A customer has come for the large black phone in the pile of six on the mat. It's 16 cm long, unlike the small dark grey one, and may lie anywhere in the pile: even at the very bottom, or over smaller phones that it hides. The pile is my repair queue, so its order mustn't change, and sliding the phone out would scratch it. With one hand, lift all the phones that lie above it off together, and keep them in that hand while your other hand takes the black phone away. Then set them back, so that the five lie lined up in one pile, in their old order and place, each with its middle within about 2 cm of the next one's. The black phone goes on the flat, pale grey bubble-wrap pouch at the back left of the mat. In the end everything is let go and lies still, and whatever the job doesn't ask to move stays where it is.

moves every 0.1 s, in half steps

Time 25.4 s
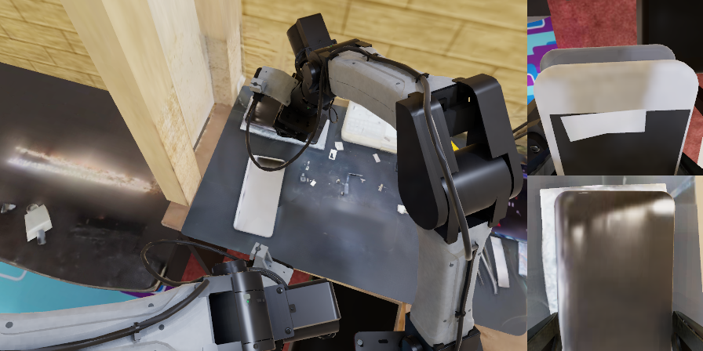C565 R511670358473593523534487593071 L494658258498600499592502461061

R498502498
hold
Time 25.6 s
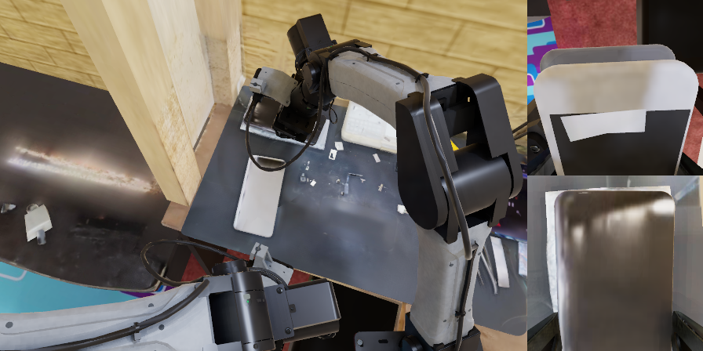C565 R511670358472593522534488593071 L494658258498600499592502461061

hold
hold
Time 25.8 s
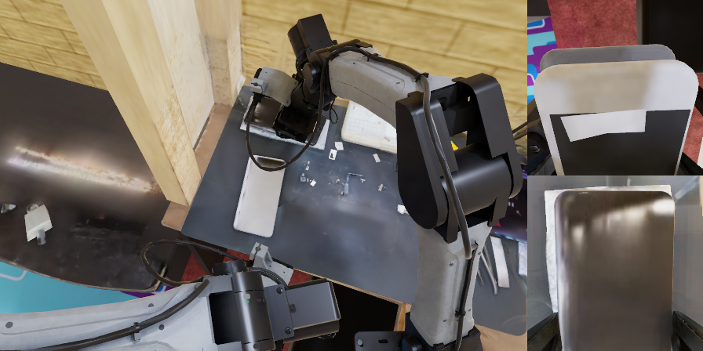C565 R511671358471593522534488593071 L494658258498600499592502461061

hold
R500498500502500498524
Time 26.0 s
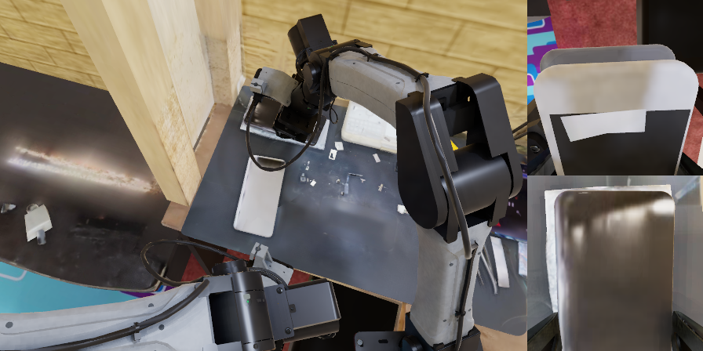C565 R511671358472593522534488593072 L494658258498600499592502461061

R500498502502500500524
R500498500502500498520
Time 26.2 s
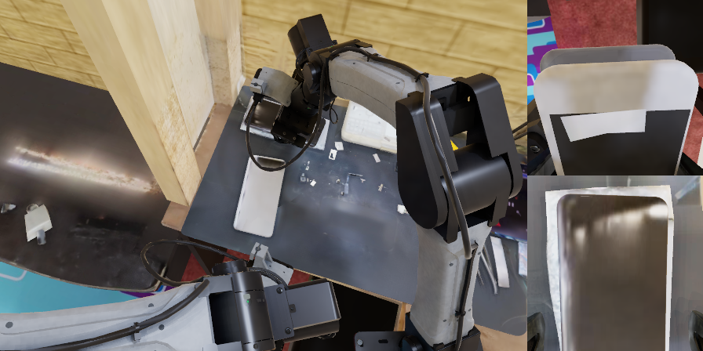C565 R511671358472593522534488593093 L494658258498600499592502461061

hold
hold
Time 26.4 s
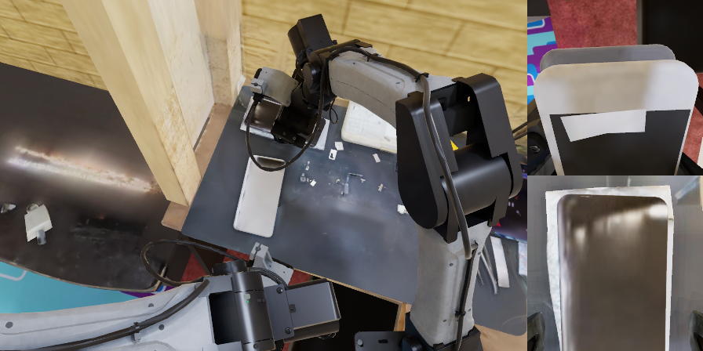C565 R511671358472593522534488593093 L494658258498600499592502461061

hold
R497478508504500500500 L504502524500498500490
R495458516508500501500 L505504548500496500490
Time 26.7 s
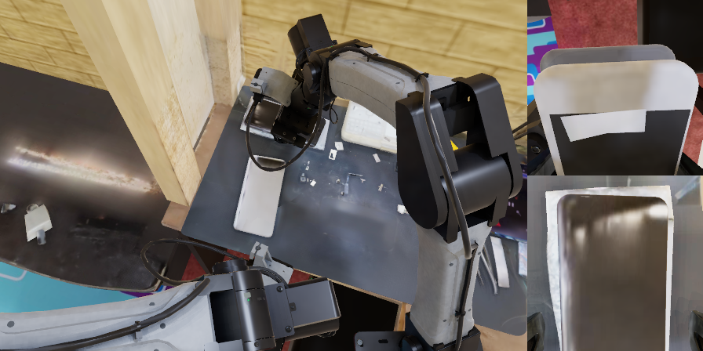C565 R511671358472593522534488593093 L494658259497600499592503462061

R497454514508500501500 L507506572500494500490
R497454512506500502500 L512502585500496496490
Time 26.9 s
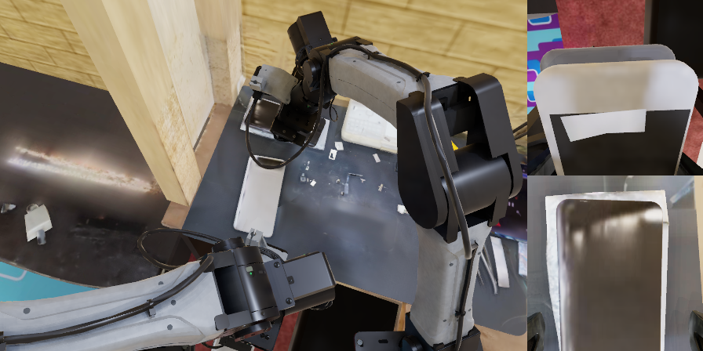C565 R511670358472593522534488593093 L493660265494600497594505466061

R499456508 L519496583502500494490
R518442499506500502500 L526490586503502492490
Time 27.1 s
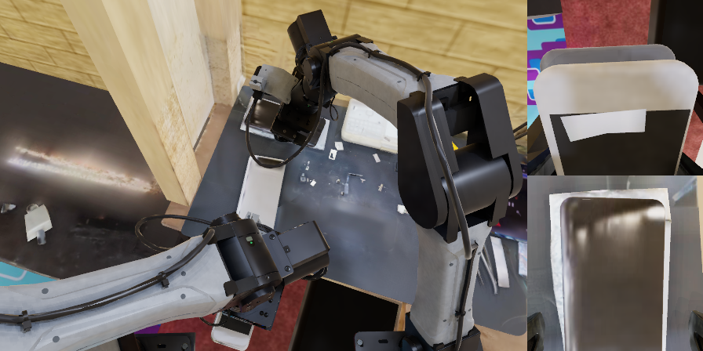C565 R511669358472594521534489594093 L492661271493600496595506468061

R537428490508500501500 L532486590503502490490
R551422485508500501500 L530488590503502490490
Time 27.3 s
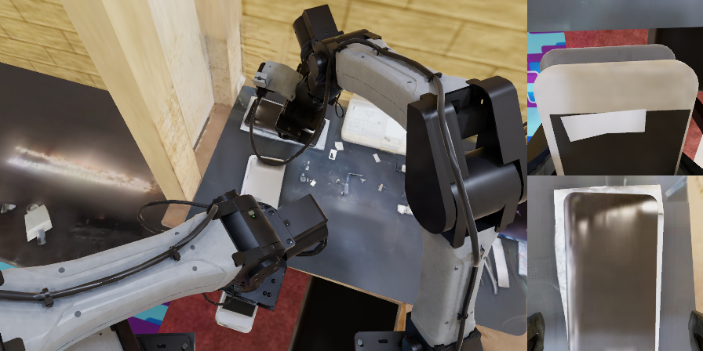C565 R514664357472593522534488593093 L493661277493600496595505469061

R564434474 L528490588503502490490
R570454463 L526490588505502492490
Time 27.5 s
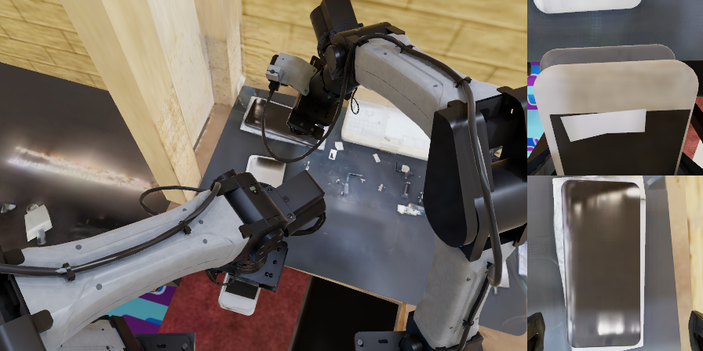C565 R519659356473593524535486593093 L494662283494600496595505470061

R575466457 L526490590505500492490
R552472467 L525488571505502492490
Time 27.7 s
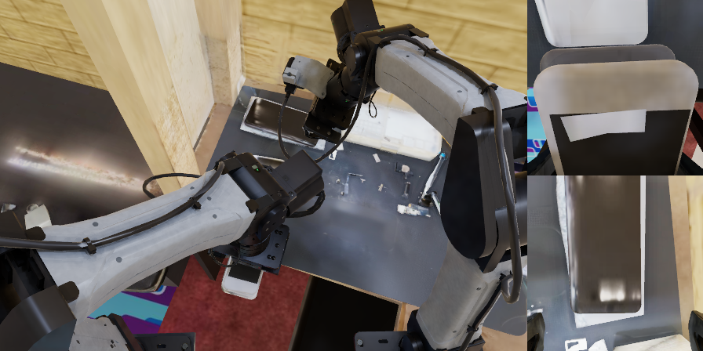C565 R526658353473593524535486593093 L495663289494600495596505471061

R550470469 L523492573505500492490
R556470462 L521494579505500492490
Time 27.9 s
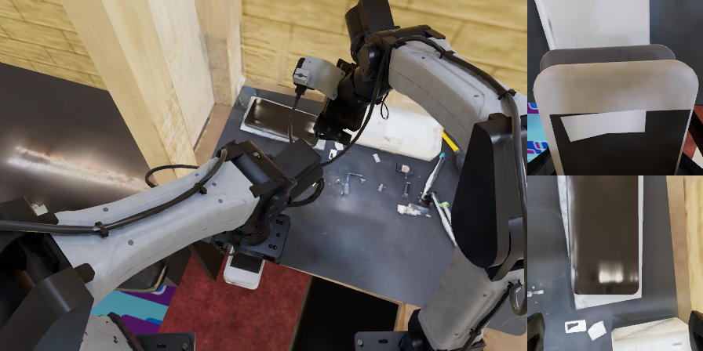C565 R530656351473593524535487593093 L495663293494600495596505472061

R571468455498496502500 L522498591505496492490
R552472469 L521494573505498492490
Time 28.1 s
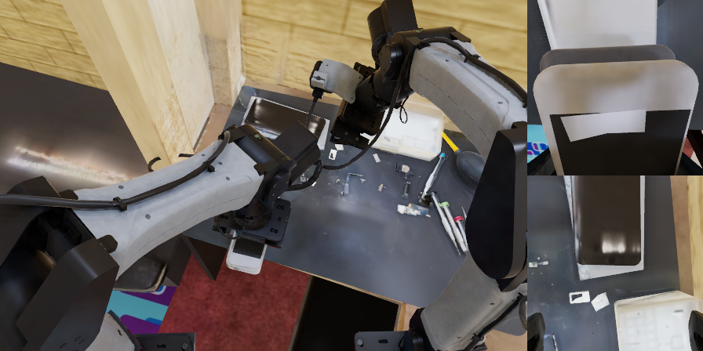C565 R536654348473594523536487593093 L496665299494600495596504473061

R548472469 L521496573505498492490
R554472462500496504500 L521498579505498492490
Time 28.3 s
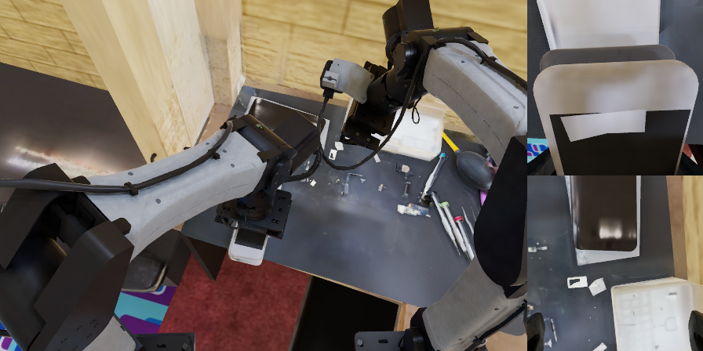C565 R540653347473594523535487593093 L496666302494600495596504474061

R565470458 L520502589507496491490
R550470469 L519498573507498491490
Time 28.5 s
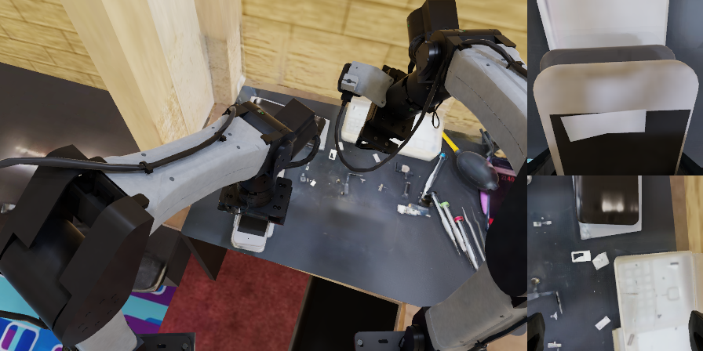C565 R547651344473594523536488592093 L497667308495600495597504476061

R521480479502494504500 L516498567505498492490
R501490484500494504500 L516500565506498494490
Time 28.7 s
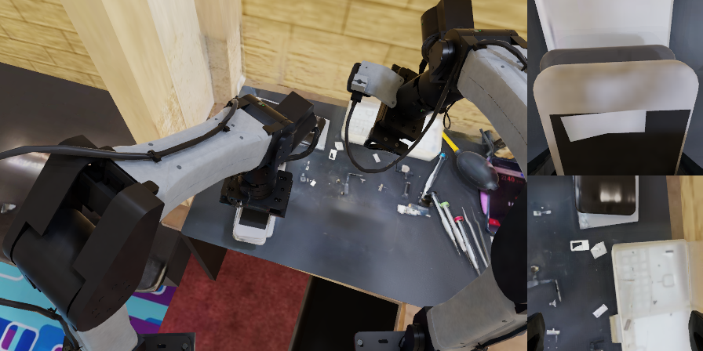C565 R548650343473593523535487593093 L498668311495600495597504476061

R495494486498496504500 L516500565506498494490
R497494488 L514500557508498493490
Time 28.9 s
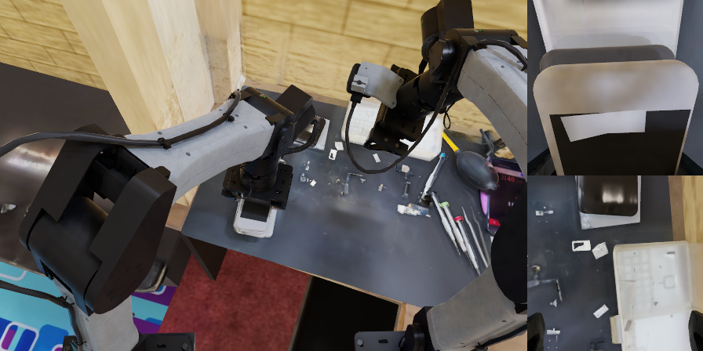C565 R548650343473593523534487593093 L498670315494600494597504477061

R497494488 L513500545507500491490
R497494490 L512500535507500491490
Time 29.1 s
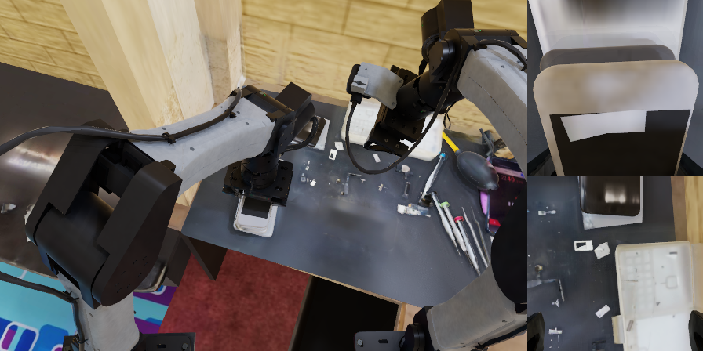C565 R548650342472593522534488593093 L498671316495600495597504477061

R497494492 L512502527506500494490
R500494494 L510502523506500494490
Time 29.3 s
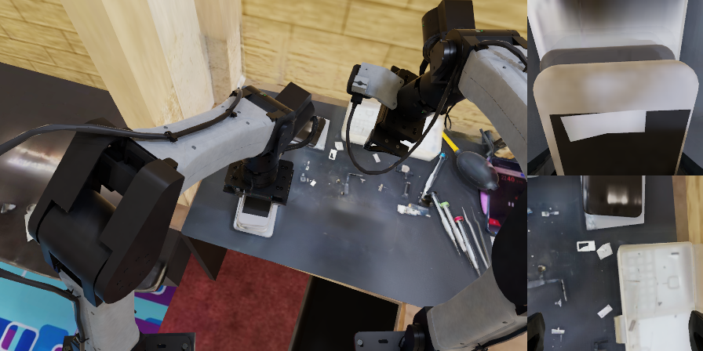C565 R548649342471593522534488593093 L498672317495600495597503477061

R500496496 L507504522506498494490
L507508520504498494490
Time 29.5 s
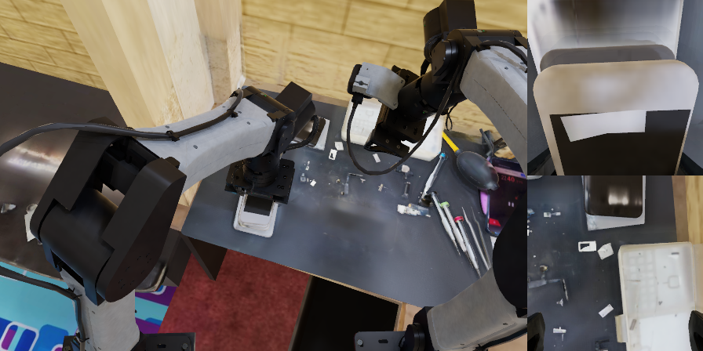C565 R548649342471593522534488593093 L499672318497600497597503477061

L503508514
L499510508
